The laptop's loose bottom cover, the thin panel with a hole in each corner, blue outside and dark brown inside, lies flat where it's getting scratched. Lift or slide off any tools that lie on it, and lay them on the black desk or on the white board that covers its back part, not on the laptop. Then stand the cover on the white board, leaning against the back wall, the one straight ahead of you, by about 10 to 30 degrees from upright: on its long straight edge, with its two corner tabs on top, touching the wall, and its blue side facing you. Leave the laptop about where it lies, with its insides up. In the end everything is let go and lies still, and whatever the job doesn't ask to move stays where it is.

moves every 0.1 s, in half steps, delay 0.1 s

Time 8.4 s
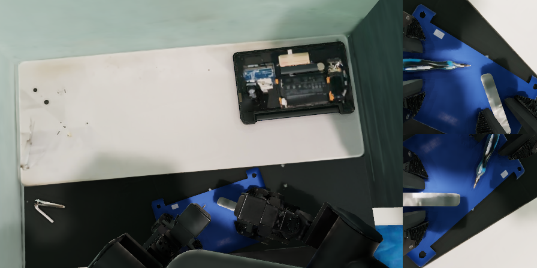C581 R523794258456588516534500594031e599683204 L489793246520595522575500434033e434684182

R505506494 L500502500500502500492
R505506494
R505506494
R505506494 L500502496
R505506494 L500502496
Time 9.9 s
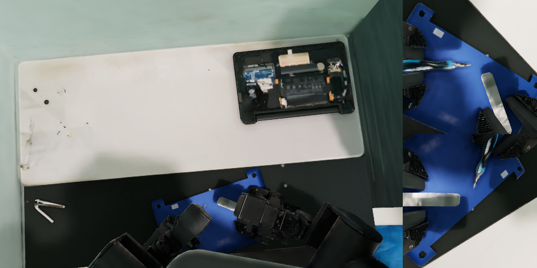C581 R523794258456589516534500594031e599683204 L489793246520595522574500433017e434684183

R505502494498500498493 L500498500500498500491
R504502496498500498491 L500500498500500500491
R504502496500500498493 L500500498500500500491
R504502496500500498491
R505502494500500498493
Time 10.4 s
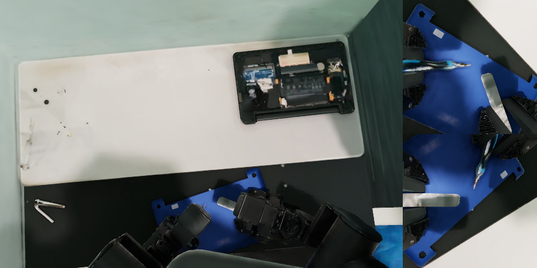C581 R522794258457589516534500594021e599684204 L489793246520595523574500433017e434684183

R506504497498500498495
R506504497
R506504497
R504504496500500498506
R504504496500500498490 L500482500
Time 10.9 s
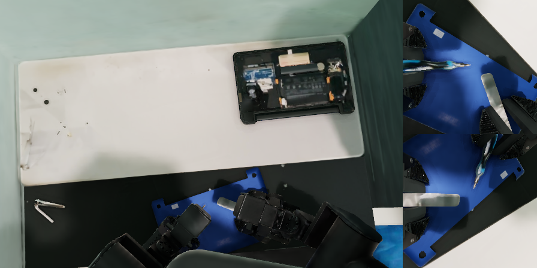C581 R522794258457589516534500594020e599683203 L489793246520595523574500433017e433683182

R504504496 L500464500
R506486497 L502456504
R506468497 L500456504
R498454500 L500474502
R492450503 L498492504
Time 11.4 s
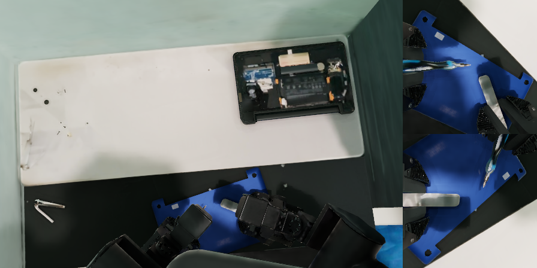C581 R524791257458590515534500594019e600683202 L490785245520595522574500433017e432682181

R494470501
R494488501
R498496502
R496496502
R496496502
R496496502
R496496502
R496496502
R498496502
hold
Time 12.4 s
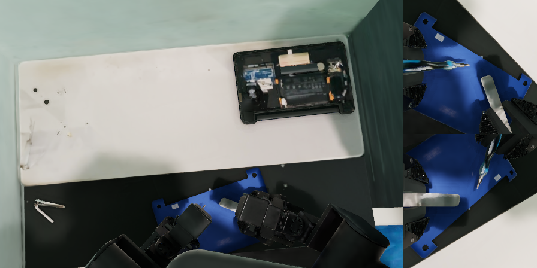C581 R523786257458589515534500594019e602681201 L489785245520595522574500433017e432682180

hold
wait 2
R528500501500512500490 L472500503500486500490
R558500504500524500490 L441500506500472500490
R596504504498538500490 L405504507500456500490
R616502506500548500490 L389504507500448500490
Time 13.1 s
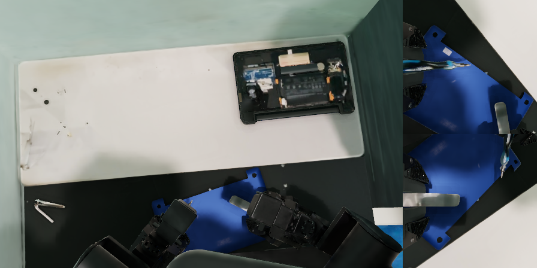C581 R531786258459589520545500589019e604679197 L481784247518595525583500444017e432681176

R632504505500552498490 L375506508500444502490
R632502503498552500490 L377506508500444500490
R600526506500540500490 L401528504500456500490
R568550505500526498490 L426552499498468502490
R531552495498514500490 L466554495498484502490
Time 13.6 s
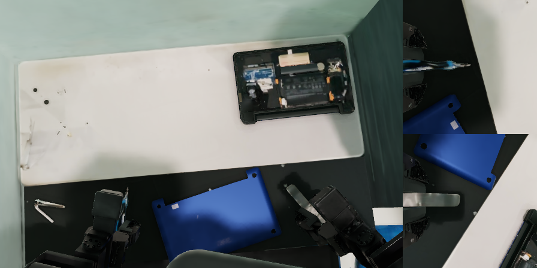C581 R559789260470589535576500565019e606673183 L454788250505595531599500484017e437678167

R512542501 L490544501
R500522504 L500524500e491504513
R498510502 L506508497e489500507
hold
L504502498
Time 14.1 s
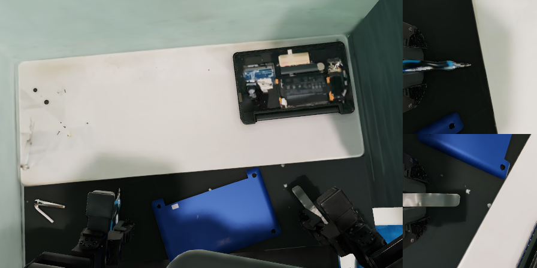C581 R562796260472589535579501562019e603675184 L451795250503595531599500489017e438679170

L502502498
L502502498
L502502496
L502502496
L502502498
L502502496
L502502496
L502502496
L502502496
R500500498500500500518 L502502496500500500518
R500500498500500500518 L500502498500500500518
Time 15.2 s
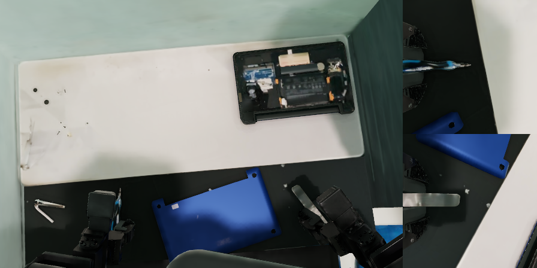C581 R562796260472589536579500562020e603675185 L451795250503595531599500488018e438679170

R500500498500500500515 L500502496498500500515
R500500498500500500506 L500502496498500500507
hold
hold
hold
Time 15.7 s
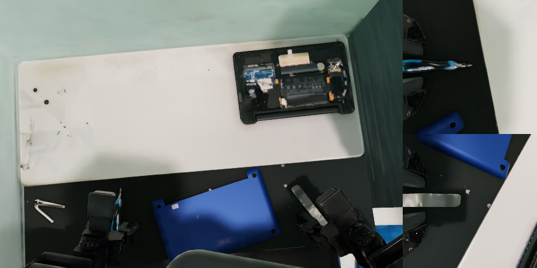C581 R562796260472589536579500562035e603675184 L451795250503595531599500488032e438679170

hold
R500478500 L502472500500500500505
R500456500 L502442500500500498505
R475450510490506499511 L540452500495482491517
R450456515482514498511 L579476494485464486515
R415474530476522500518 L617498496482456480524
R402498530470526499513 L612510507484454482518e600522528
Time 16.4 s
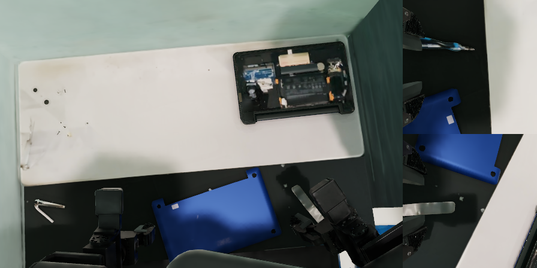C581 R556788259476593527583505555045e599676185 L463788248506597524600493505047e447680168

R396504534470524499518 L594516501485460484520e552514525
R406508531470524499513 L574514499489468487513
R423508524474520499514 L540508500495484491508
R442506520480516498509e439518568 L516502500
R473504511490510499505e478508540 Le474502503
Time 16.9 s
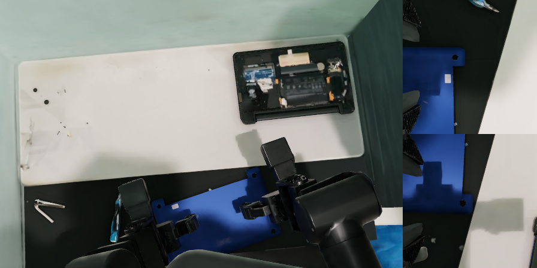C581 R533790264481598506593515535067e573689200 L482790248511598517593484532068e460683173

R497502510 Le474502503
R504500502
R500498504
R500498504
R500498504
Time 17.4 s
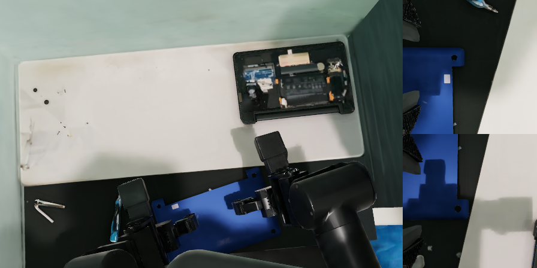C581 R531791265482598504594516532070e571690204 L482790248511598517593484532068e457683173

R500498504
R500498504
R500498504
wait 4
R498518500 L502518500
R498534500 L504534498
R498536496 L502534498
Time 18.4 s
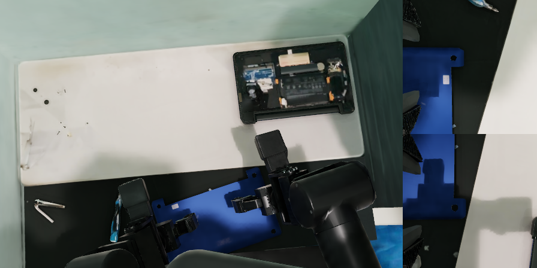C581 R531792266481598505594516531070e571690205 L482793248511598517593484532068e456684174

R502528496e522502522 L502526500e466506519
R502520498e528500521 L500516502e458506516
R510516499 L498512498
R500510498 L502506500
R500508498 L502508500e475502512
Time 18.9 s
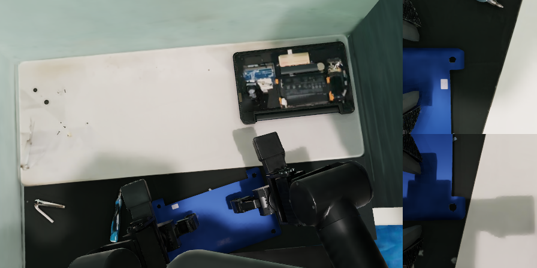C581 R531798265482598504594516531070e574690209 L482798248511598517593484532069e451685177

R502506498e517500512 L500506498e475502510
R502506498e517500510 L500504498
R506506497 L498504498
R506504497 L498504498
R506504499 L498504498
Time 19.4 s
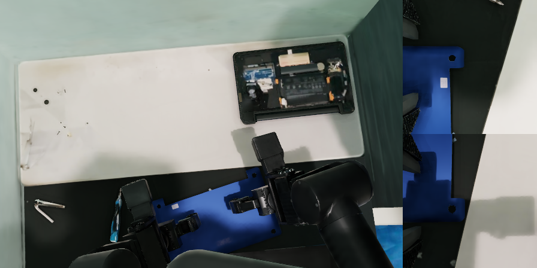C581 R530798265481598504593517531072e576690210 L482798249511598517593484532073e448685178

R506504499 L498504498498500500507
R506504499 L498504498
R506504499 L498504498
R506504499 L498502498
R506504499 L498502498
R506504499 L498502498
R506504499 L498502498
R506504497 L498502498
R502502496 L502500500
R498500496 L506498501
R493500493 L510498503
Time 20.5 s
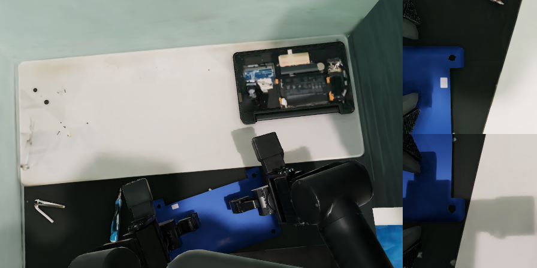C581 R530798265481598504594516531072e576690210 L482798249511598516594484532073e448685178

R489500491e513500509 L514500503e479502512
R491502491e519498512 L514500503e473502513
R493504493 L514500503
R492502495 L512500503
R493502493 L512500503
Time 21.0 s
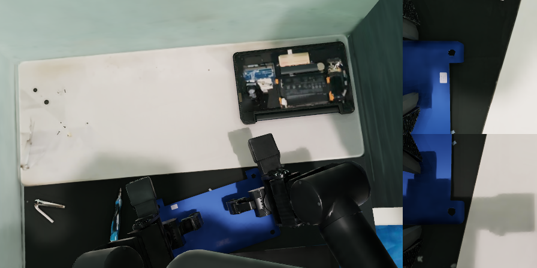C581 R529798265482598505594515531071e578690211 L484798249510598516594485532072e445686180

R493496493 L510494503
R493492493 L510488503
R493482493e520498506 L510480503e478496500
R491478493e523498506 L508474501e472494497
R494486497 L512480503
